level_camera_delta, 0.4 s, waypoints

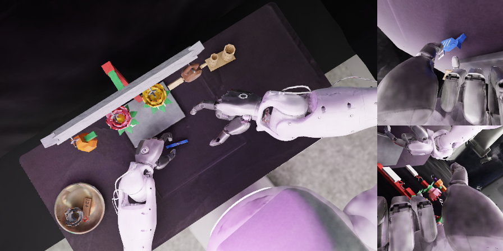R 55 753 56, -60 67 -45, 51 -11 -85, 88, tips -66 -43 197, -64 -149 197, -27 -77 97, -7 -80 91, 11 -88 81. L -62 1006 5, 47 87 15, -29 0 96, 31, tips -50 75 194, -48 114 194, -27 77 97, -6 80 92, 12 87 83. Camera 1045, 0 100 8, 100 0 0

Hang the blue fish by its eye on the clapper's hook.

R500500500500500500502t500499500i500501500m500500500r500500500 L506524502500500500503t500500500i500500500r500500500
